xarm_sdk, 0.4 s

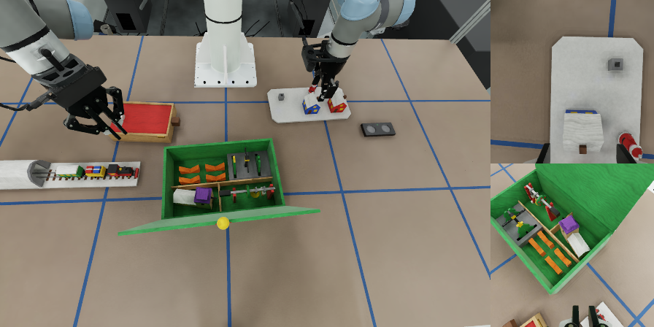R 504 -259 252, 22 26 -94, 76 -65 -1, 15. L 252 334 109, -1 1 -100, -100 -7 1, 76. Camera 804 7 707, -41 7 -91, 6 100 5
right.set_servo_cartesian([503.9, -259.2, 252.3, -179.7, -19.9, 49.1])
right.set_gripper_position(146)
left.set_servo_cartesian([252.2, 334.4, 108.7, 179.7, 0.4, -85.7])
left.set_gripper_position(736)

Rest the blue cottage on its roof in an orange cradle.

right.set_servo_cartesian([504.1, -259.3, 252.4, -179.7, -19.9, 49.1])
right.set_gripper_position(151)
left.set_servo_cartesian([249.5, 336.2, 107.1, 179.7, 0.2, -86.7])
left.set_gripper_position(739)
